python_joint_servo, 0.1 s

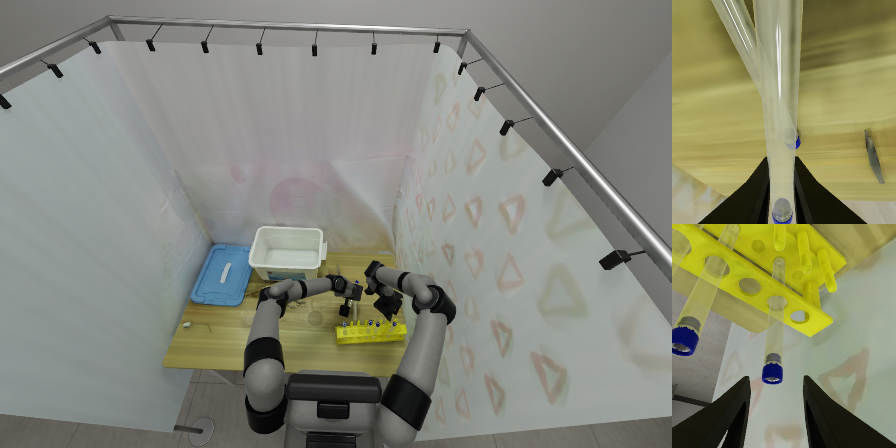R joints -97 24 -112 -81 87 73 -21, 328 -217 194, -32 -29 -90, 71 -70 -3, 33. L joints -63 7 -88 -67 -66 -23 -33, 474 -75 70, 33 -22 -92, 29 95 -12, 14. Camera -88 6 1235, 64 1 -77, 5 -100 2
right.servo_j([-1.691, 0.415, -1.959, -1.414, 1.523, 1.267, -0.362])
right.gripper.move(0.033)
left.servo_j([-1.093, 0.118, -1.532, -1.170, -1.146, -0.407, -0.568])
left.gripper.move(0.014)

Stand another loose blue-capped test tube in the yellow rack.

right.servo_j([-1.691, 0.401, -1.931, -1.384, 1.473, 1.263, -0.437])
right.gripper.move(0.034)
left.servo_j([-1.117, 0.184, -1.584, -1.257, -1.276, -0.314, -0.434])
left.gripper.move(0.008)
